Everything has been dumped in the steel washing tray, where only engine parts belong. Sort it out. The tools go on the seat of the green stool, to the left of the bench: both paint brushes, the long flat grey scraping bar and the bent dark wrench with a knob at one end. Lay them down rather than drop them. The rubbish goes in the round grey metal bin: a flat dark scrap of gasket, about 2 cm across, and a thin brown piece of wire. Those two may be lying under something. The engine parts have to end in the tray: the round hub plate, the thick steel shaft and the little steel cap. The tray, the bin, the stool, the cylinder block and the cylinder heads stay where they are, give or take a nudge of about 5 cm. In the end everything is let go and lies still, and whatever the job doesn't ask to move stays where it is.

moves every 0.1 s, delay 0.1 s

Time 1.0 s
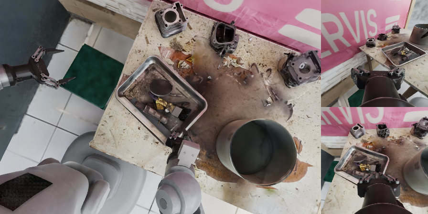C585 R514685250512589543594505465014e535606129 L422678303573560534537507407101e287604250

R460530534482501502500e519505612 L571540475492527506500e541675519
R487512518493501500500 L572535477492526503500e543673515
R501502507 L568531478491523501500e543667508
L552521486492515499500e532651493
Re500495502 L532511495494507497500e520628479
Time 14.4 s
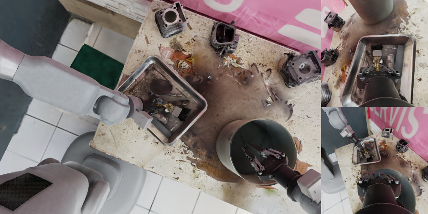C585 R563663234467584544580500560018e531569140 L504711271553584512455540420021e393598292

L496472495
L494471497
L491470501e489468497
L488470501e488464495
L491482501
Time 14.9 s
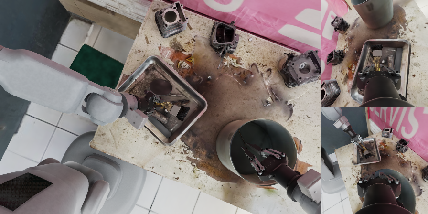C585 R563663234467584544580500560018e531569140 L501696272554583512455541420021e389589292

L496496498
L498503495
L499502496
L499502497
L500501497
L500501497
L500501498
hold
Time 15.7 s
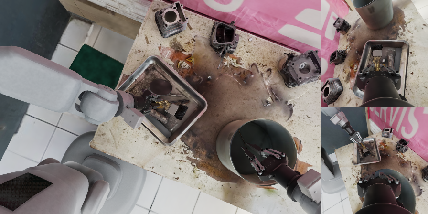C585 R563663234467584544580500560018e531569140 L500695272554583512455540420021e387584291

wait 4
L485499507498496500490
L470499514497491501490
L453499525496486502490e466484502
L446498527496485502490e462477498
L441497531497484502490
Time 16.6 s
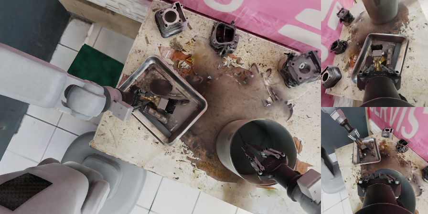C585 R563663234467584544580500560018e531569140 L486695278550585515466535413021e377582292

L439499528496483502490
L439498528496483502490e456480492
L440498529496483502490e460475487
L440497530497483501490
L439498530497482501490
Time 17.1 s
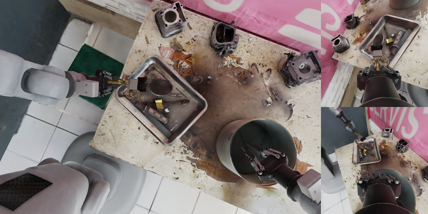C585 R563663234467584544580500560018e531569140 L457694293542588523493528404021e355573289

L440500529497482501490e458487483
L441501529497482500490e462486481
L441510529498480500490
L442519527498478499490
L449533523498476499490
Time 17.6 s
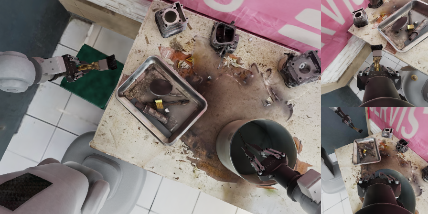C585 R563663234467584544580500560018e531569140 L424697309532589532530523407021e334573284

L455544520498475498490e490527507
L465554515499476498490e503535516
L472559513500476498490
L484563507500478498490
L491563507501480497490
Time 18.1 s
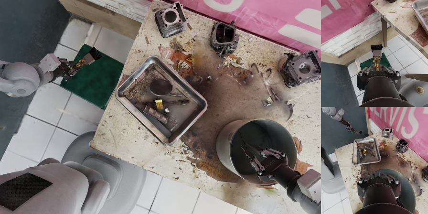C585 R563663234467584544580500560018e531569140 L409724316520589542567519428021e334592289

L496564504501482497490
L497564504502483498490
L500564504503483497490
L498564505503483496490e526561500
L497564505502486497490
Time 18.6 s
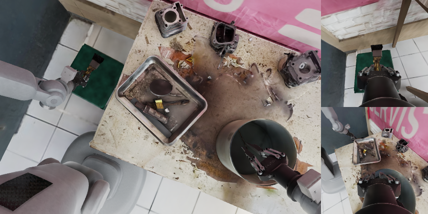C585 R563663234467584544580500560018e531569140 L408754316512587548585516450021e347617295

L498564506502490499490
L499558507502495500490
L498552507e536532493
L497536508e540515497
L498523507
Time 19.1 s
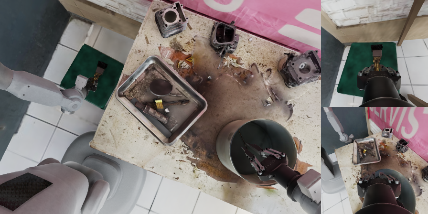C585 R563663234467584544580500560018e531569140 L408785316509586551591514461021e361640291

L497516506
L498514503
L499507503
L498502503
L498500502
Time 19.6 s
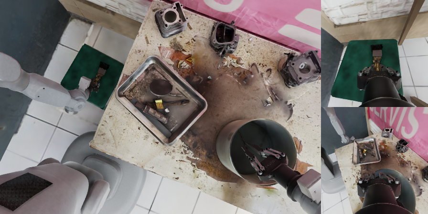C585 R563663234467584544580500560018e531569140 L408791317508585551591515461021e372643290

L498500502
L498500501
L498500501
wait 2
R500500500500500500520 L499500501500500500514
R500500500500500500520 L499500501500500500514
R500500500500500500515 L500500501500500500512
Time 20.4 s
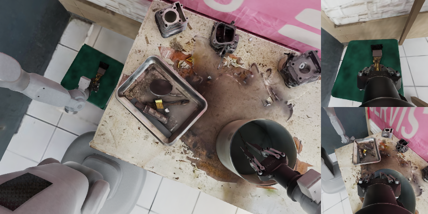C585 R563663234467584544580500560028e531569140 L408791317508585551591515461025e372642290

hold
hold
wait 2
R486507506498498497500 L500483500
R472514511496496495500 L500467500
R452521516495492493500 L504450498498505499500
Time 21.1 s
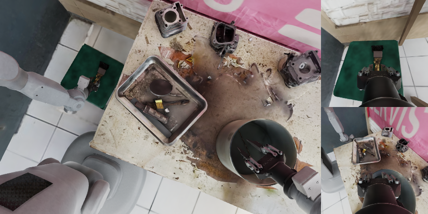C585 R559665237470586541579498562037e530566142 L408784319508585552591515461033e370635292

R442527519494491492500 L505443491495511498500
R434529521492490492500 L506437491495515497500
R434530520492489492500 L506438487494518497500
R435529520492488492500 L507438487495518497500
R435530519491489492500e508498544 L506437490496518497500
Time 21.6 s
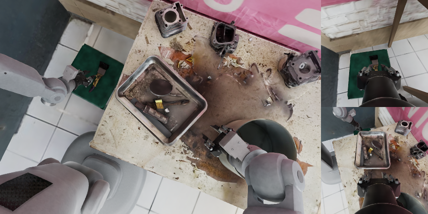C585 R534677246479594528569494572037e530561152 L412756317523587543580508440033e361608297

R435530520491489493500e506498555 L506438488496518496500e463442488
R435530520492489494500 L506437491497517495500e458446482
R438530519491489493500 L507438490498517494500
R440530517491489493500 L510438490499518494500
R451524514493491495500 L513440487500520493500
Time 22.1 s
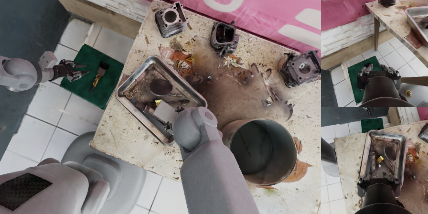C585 R505691257489599511555497583037e529558181 L416723313543586528556499417033e344579290

R462519511494493497500e475494557 L518441487501521491500e465469472
R481510507497497499500e477490535 L526448482503521490500e470482478
R496503503 L534453479504521489500
R504500500 L544467472504520489500
Re489491506 L549478472504517489500
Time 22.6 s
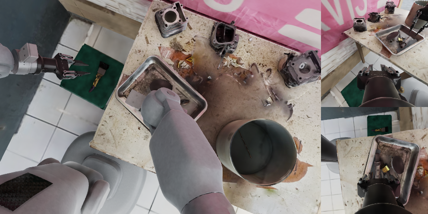C585 R492697261492600504548501587037e521555202 L430696304564576511521496402033e332566280

Re486489508 L542493471503513491500e510514513
R503500500 L533500477503510493500e510516513
L517502487501505497500
L506501496
hold
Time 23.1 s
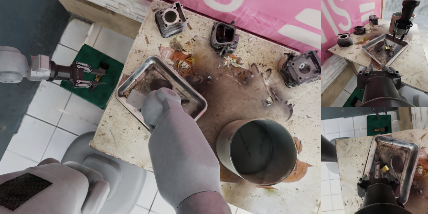C585 R492697261492600504549500587037e518553203 L446693294574567502503499400033e336570284

hold
hold
hold
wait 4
R499512501
R499524502
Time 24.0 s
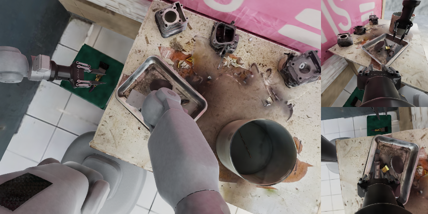C585 R492698261492600504549500587037e518553204 L446693294574568502503499400033e337570284

R497531500
R497530501
R497523501e496511519
R498516501e495506515
R500512500
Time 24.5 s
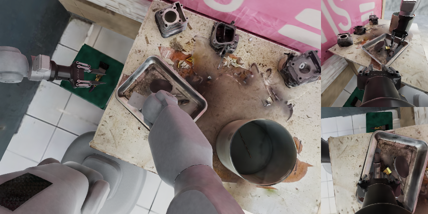C585 R491710262492600504549500587037e518560212 L446693294574568502503499400033e337570284

R500511499
R500507499
R500503500
hold
hold
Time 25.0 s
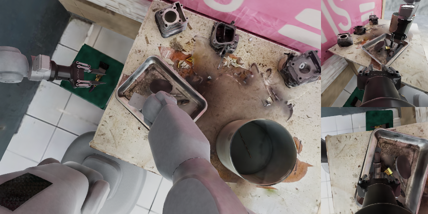C585 R491713262492600504549500587037e518562215 L446693294574568502503499400033e337570284

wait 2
R500500500500500500463
R500500500500500500463
R500500501500500500470
R500500501500500500470
R500500500500500500470
R500488500
R500476500
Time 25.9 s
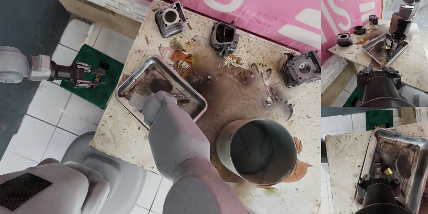C585 R491713262492600504549501587031e518561214 L446693294574568502503499400033e337570284

R500466502
R500464502
R500477501
R500491501
hold
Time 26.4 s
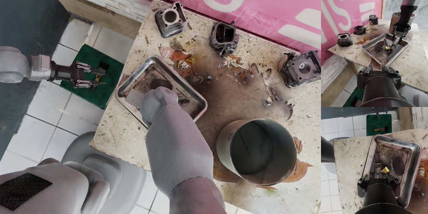C585 R491701262492600504548500588031e516553208 L446693294574568502503499400033e337570284

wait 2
R511499499501488498490
R522499499501476497490
R528499499501472497490
R528499501501472497490
R528499500501472496490
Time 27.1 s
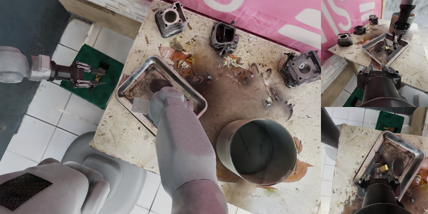C585 R499701261494600503517498599031e515552207 L446693294574568502503499400033e337570284

R528499501501472496490e506503495
R528499500500472497490e509504494
R526500501500473498490
R527501500500472498490
R527501500500472498490
